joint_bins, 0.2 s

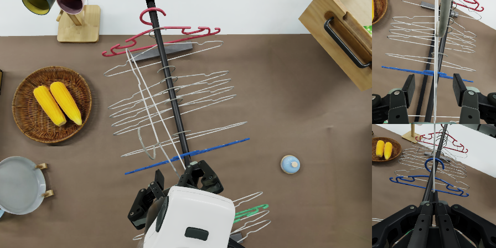R joints -7 -67 51 -149 44 146 -9, 336 -44 371, 79 24 -56, 39 -90 18, 3. L joints 2 -11 -47 -93 15 105 -71, 456 25 450, 50 6 -86, 40 -90 17, 54. Camera 467 2 874, 16 0 -99, -2 -100 0

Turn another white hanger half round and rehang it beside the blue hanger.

128 128 128 128 128 128 128 0 128 128 128 128 128 128 128 87
